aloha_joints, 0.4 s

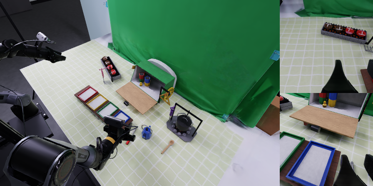R joints 29 95 -14 7 -53 -8, 315 -152 89, 85 34 -41, 41 -90 10, 30. L joints 27 52 -34 -42 32 53, 275 353 221, 81 3 -58, 3 -100 0, 45. Camera 125 -444 698, 45 48 -75, 74 -68 0
[0.478, 0.913, -0.601, -0.727, 0.554, 0.926, 0.45, 0.507, 1.653, -0.241, 0.125, -0.925, -0.133, 0.30]

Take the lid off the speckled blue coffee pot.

[0.478, 0.913, -0.601, -0.727, 0.554, 0.926, 0.44, 0.241, 1.609, -0.222, -0.118, -0.868, -0.001, 0.20]
